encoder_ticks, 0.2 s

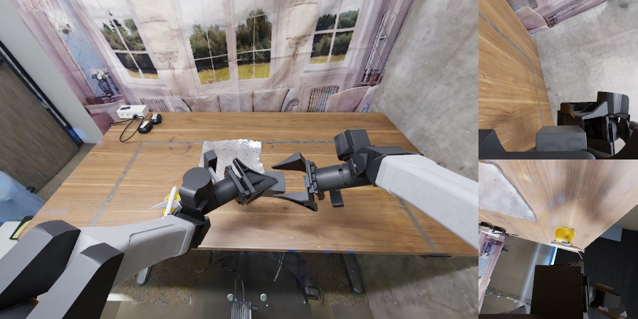R joints 3 107 83 -44 -55 100, 394 -64 200, 18 83 -53, -97 4 -26, 74. L joints -22 108 52 55 35 -72, 396 -48 172, 55 -84 -2, -24 -18 96, 49. Camera 112 24 572, 69 2 -72, 1 -100 -1
2085,3260,2996,1548,1427,3182,74,1802,3282,2643,2674,2450,1227,49

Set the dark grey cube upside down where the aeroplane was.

2089,3286,2980,1577,1448,3196,74,1802,3282,2643,2674,2450,1227,38
